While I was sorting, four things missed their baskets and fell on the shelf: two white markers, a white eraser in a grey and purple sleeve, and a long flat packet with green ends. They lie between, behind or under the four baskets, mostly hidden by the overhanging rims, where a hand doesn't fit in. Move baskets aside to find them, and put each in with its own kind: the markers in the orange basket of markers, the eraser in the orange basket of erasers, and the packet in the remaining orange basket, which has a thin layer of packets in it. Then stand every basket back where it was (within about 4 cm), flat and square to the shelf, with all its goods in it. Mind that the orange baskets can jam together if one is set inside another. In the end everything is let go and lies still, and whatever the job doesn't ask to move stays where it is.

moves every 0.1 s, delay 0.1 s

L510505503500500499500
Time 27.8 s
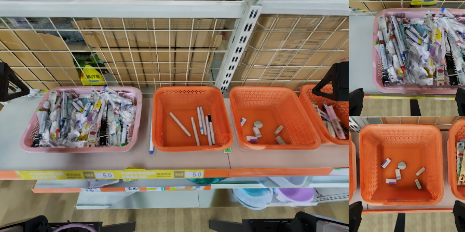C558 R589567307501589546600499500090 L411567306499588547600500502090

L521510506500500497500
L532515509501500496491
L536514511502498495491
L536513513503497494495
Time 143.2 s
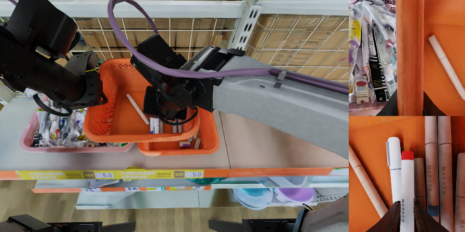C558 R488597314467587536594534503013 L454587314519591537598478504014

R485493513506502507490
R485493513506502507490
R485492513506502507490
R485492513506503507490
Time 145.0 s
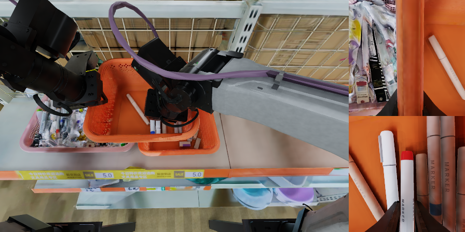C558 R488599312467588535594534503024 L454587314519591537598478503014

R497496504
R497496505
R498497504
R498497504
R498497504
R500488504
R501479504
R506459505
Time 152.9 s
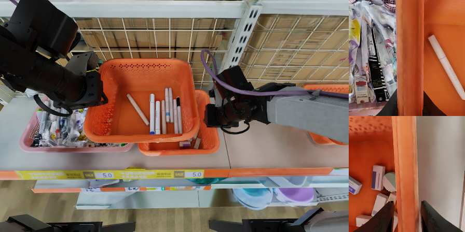C558 R531624320477592533597522505026 L454587314519591537598478503014

R492497510504502503500
R492497510504502503500
R492497510504501503500
R492497510504501503500
R492497510504501503500
R492497510504501503500
R492497510504501503500
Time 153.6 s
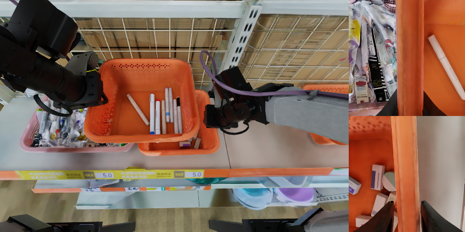C558 R531624320477592533597522505026 L454587314519591537598478503014

R493498509503501503500
R495498507502501502500
R497497505
R497497504
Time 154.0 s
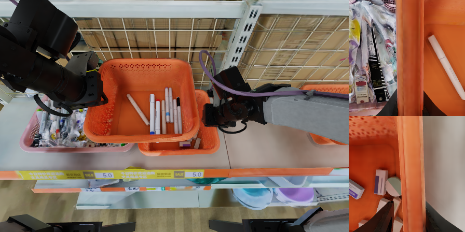C558 R530624322476591535597524505026 L454587314519591537598478503014

R497497504
R498497503
R498496503
R498496503
R498496503
R498496503
R498496503
R498496503
R498497503
R498497503501500501474
R498497503501500501474
R498497502501500501487
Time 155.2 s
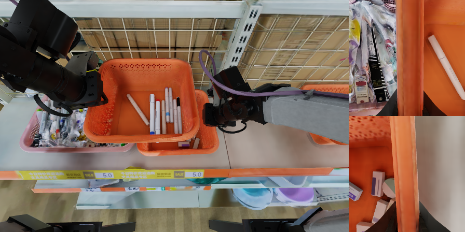C558 R530624322476590535597524504014 L454587314519591537598478503014

R498497502501500501487
R498497502501500501487
R497497502
R497497502
R498497502
R497497502
R497497502
R497497502
R497497502
R497497502
R503496499
R509495496501501501490
R520493490501503501490
R530490484501503501490
R542490486501503501490
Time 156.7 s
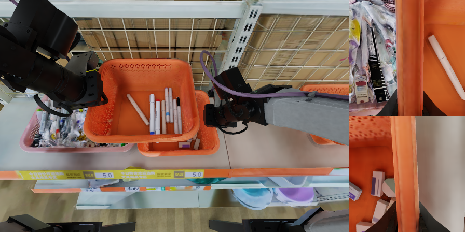C558 R531624321477591536597523504014 L454587314519591537598478503014

R547491492
R539492496
R536494495501497502490
R535494494501495503490
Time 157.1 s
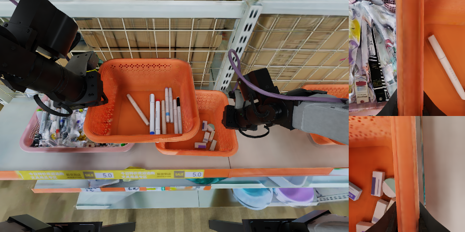C558 R548623319481591537598521497014 L454587314519591537598478503014

R535494495501495503490
R537494495502495503490
R535494494502494503490
R533495493501493504490
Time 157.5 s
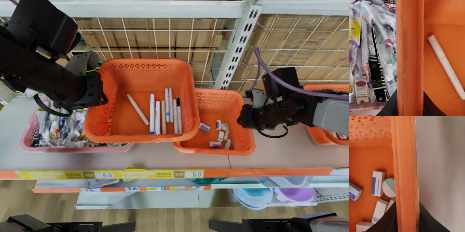C558 R563623320482591537598521495014 L454587314519591537598478503014

R533495493501493504490 L507500501
R533495493501493504490 L514500501
R530494495502493504490 L517499502
R531494496502493504490 L529499503
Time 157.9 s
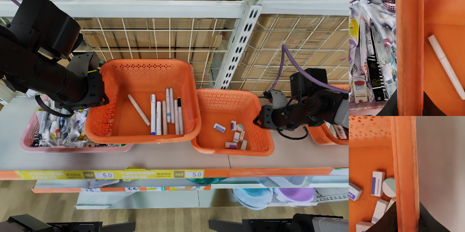C558 R577623319482591536598521494014 L456587313519591536598478502014

R532493499502492505490 L536498506
R530494500502493505490 L540498508
R531494500502493505490 L541498509
R530495498502492505490 L540498510501496500490
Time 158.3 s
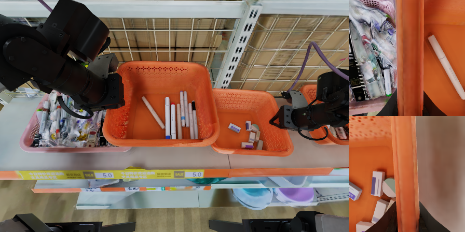C558 R591623319483591537598521495014 L468587312520592535598479500014

R528495498501493505490 L539498510501496500490
R527496502501493505490 L535507511501496500490
R524497506501493506490 L530517512501496500490
R518498509501494507490 L520530515502496500490
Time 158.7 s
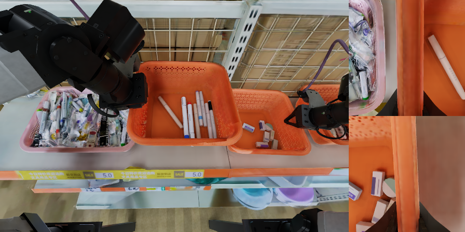C558 R604623321483591536598520497014 L480589313520592534598479501014

R513499509501495507490 L514538519503497500490
R503498505501495507490 L508535518503497500490
R498498502501496507490 L507537519503498500490
R496499499501497507490 L508538521504498498490
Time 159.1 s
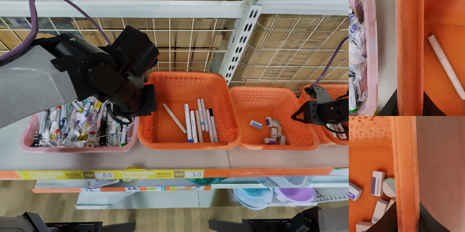C558 R610624325482591537598519499014 L482600314518593533598481502014

R495499498501497507490 L508533520504499498490
R494498498501498507490 L508536519504499499490
R493497498501498507490 L507534520504499498490
R493497497501498507490 L506528518504499498490
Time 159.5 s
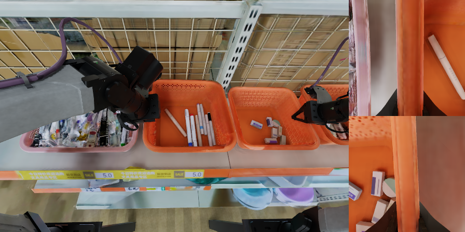C558 R611624325482591537598520500013 L483611316518592534598480502014

R493496497501498507490 L505526517503499499490
R493496497501498507490 L505522517503500499490
R492496497501498507490 L504519515503500499490
R492496497501498507490 L503519512
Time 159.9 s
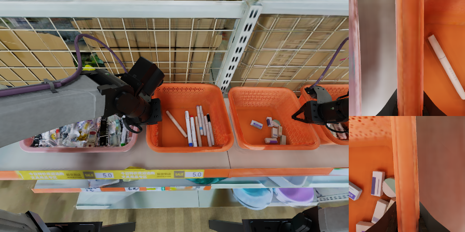C558 R611625325481591537598520500013 L484617319518592535598479503014

R492496497501499507490 L502518510
R492496497501499507490 L502518509
R492496497501499507490 L502514508
R492496496501499507490 L502514508
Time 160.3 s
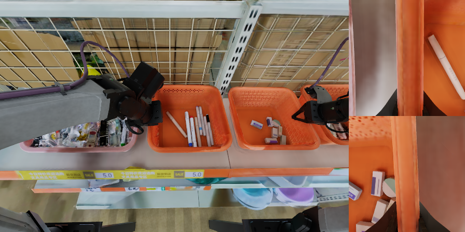C558 R611625325481591537598520500013 L484620320518592535598479503014

R492496496501499507490 L502514508
R492497497500499506490 L501516507
R492497497500498505490 L501516506
R493497497500498505490 L501515506
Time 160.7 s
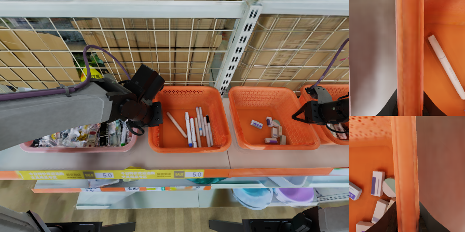C558 R611624325480591537598521500013 L484622320519592535598479503014

R493497498501498505490 L501512506
R493497498501499505490 L501510506
R493497498501499505490 L501508506
R493497498501499505490 L501508506
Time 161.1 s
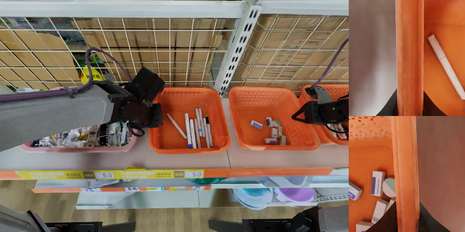C558 R611624325480591537598521500013 L484623320519592536598479503014

R493497498501499505490 L501508506
R493497498501499505490 L501508506
R493497498501499505490 L501508506
R494497498500499504490 L501508506
R496498498500499503490 L500507505
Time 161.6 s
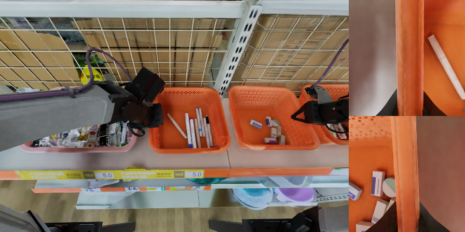C558 R610624325478590537597524501013 L484624321519591536598478503014

R498498498 L499505503
R499498499 L498503501
L497503500
L497503500
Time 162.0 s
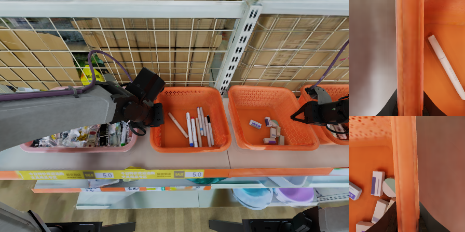C558 R609624324476590537597526501013 L485625321521591536597477502014

L497503500
L497503500
L497503500
L497503500
L497503499
L497503499
L497503499
R500499501500500500514 L497503499500500502514
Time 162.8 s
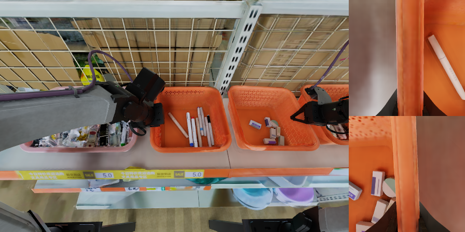C558 R609624324475590537597526502013 L485625322521591536597477502014

R500499501500500500512 L497502499500500502512
R500500500500500500510 L497502499500500502510
R502503498 L495504496
R503505496498501497500 L493505495498500503500
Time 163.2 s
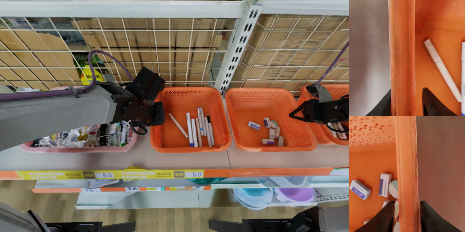C558 R608622326473588539596528503024 L486624323522590538597475502025

R504506495497501497500 L493506494497500503500
R504506495497501497500 L493506494497500503500
R504506495497501497500 L493506494497500503500
R504506495497501497500 L494506493497500503500
R504506496497501496500 L494506493497500503500
R506500496497501496500 L492500493497500503500
R508493496497501496500 L491494493497500503500
R512481496498501496500 L488482493497500503500
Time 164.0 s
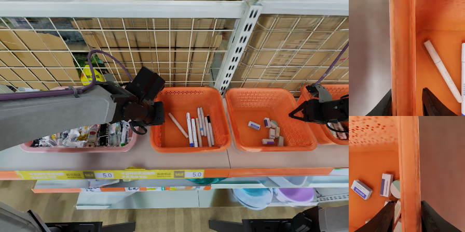C558 R608621326472588538596529503024 L485624323521590538597476502025

R515471496498501496500 L486469494498500503500
R514459494498501496500 L487450496
R511452492497500497500 L487437497
R494450481498500494516 L475439489502500503500
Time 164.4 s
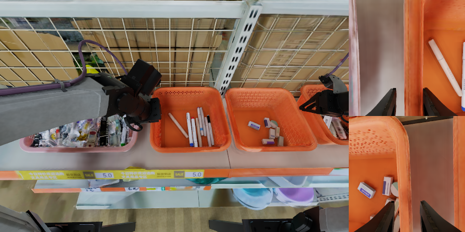C558 R613608328475587541596527502024 L483614323520590538597477503025

R479453471499500492516 L462448478501501508500
R463456460499500490528 L450456467500501512515
R457460458499502488520 L445459464501501514515
R456467458499503487530 L444459463501500514528
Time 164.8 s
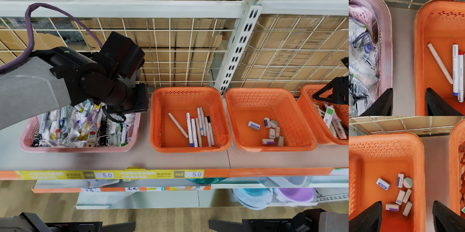C558 R604588320481586548598518506059 L472598319516589542598482501039

R460471458498506487520 L444460462500500514520
R475482467497507489520 L451467464499500513530
R489494477496508492510 L460473470498501512521
R500504486494508493506 L468477476499501510511
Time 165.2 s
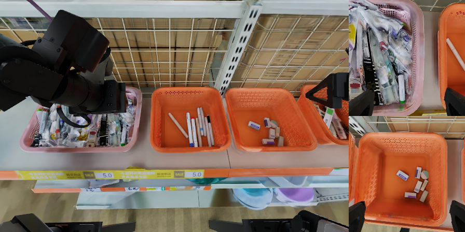C558 R590575310488584553599509508086 L459587312508589545599490502073

R503507492494507494500 L474480480499501508500
R502504494496505494500 L478482482499501506500
R504502496498505494500 L484485486500501504500
R506502497499504495500 L486486488500500503510
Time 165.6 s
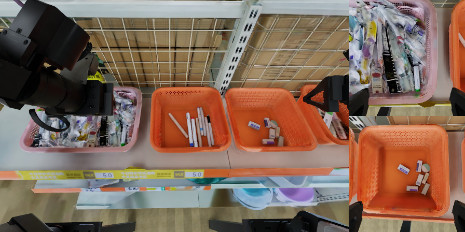C558 R588575307491586550600508504088 L453583308503589545600496501079

R507503499499504495500 L488487489500500503510
R508504500499504495500 L488487490500500503506
R508504501499504495500 L488486490
R508504501499503495500 L488486489501500503500
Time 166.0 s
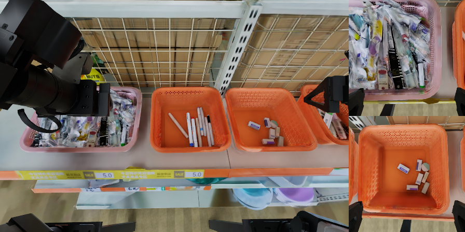C558 R588575307492586550600507503088 L450581306501590544600498500089

R507504501499503495500 L488486489
R507504501499503495500 L489487490
R507504501499503495500 L491489491
R507504501499503495500 L493490493
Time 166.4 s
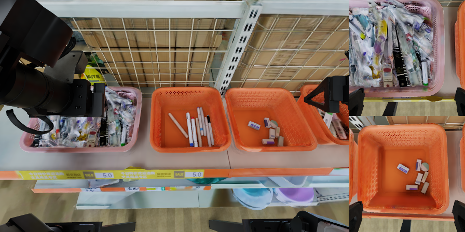C558 R588575307493586550600507503088 L449579305500589545600500500089

R507504501499502495500 L494491493
R506504501499502496500 L495492494
R506504501499502497500 L495492494
R505503501499502497500 L495492494
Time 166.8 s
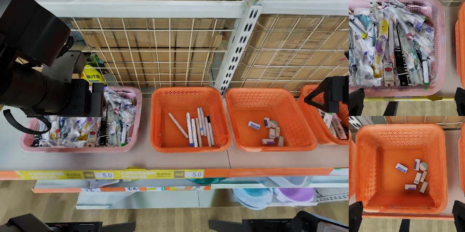C558 R589575307494587550600506502088 L448579305500589545600500500089

R505503502499502497500 L495492494
R505503501499502497500 L495492494
R505503501499502497500 L495492494
R505503502499502497500 L496493495
R505503502499502497500 L497496496
R505503502499502497500 L498499498
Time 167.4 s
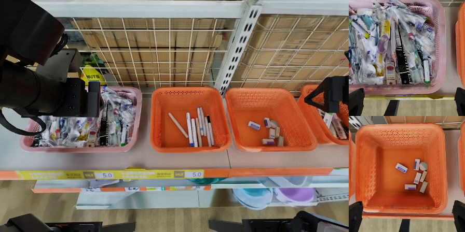C558 R589575307494587549600506502089 L447577304500589546600500500089

R505503502499502497500
R505503502499502497500
R504503502
R503503502
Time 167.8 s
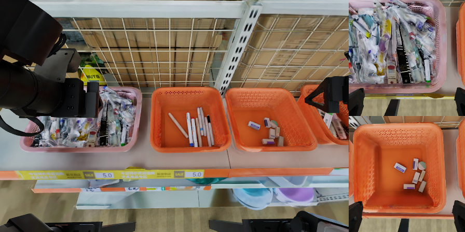C558 R589575307496587549600504501089 L447577303499589546600500500089

R502502502
R502502502
R501502502
R501502502
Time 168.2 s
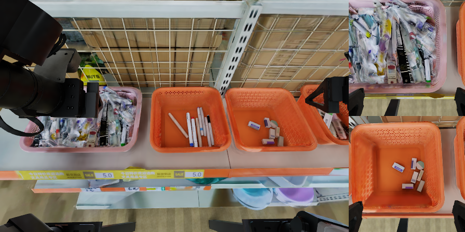C558 R590575307497587549600503500089 L447577303499589545600500500089

R501502502
R501502502
R501502502
R501502502
R501502502
R501502502
R501502501
R500502500
hold
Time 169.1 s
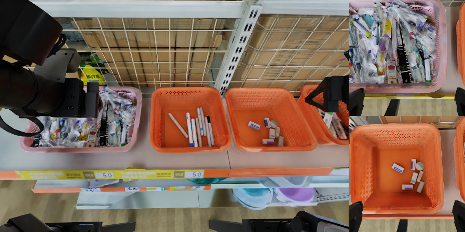C558 R590575307497587549600503500089 L447577303499589545600500500089

hold
hold
hold
hold
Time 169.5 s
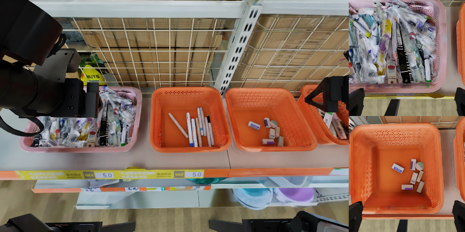C558 R590576307497587549600503500089 L447577303499589545600500500089

done
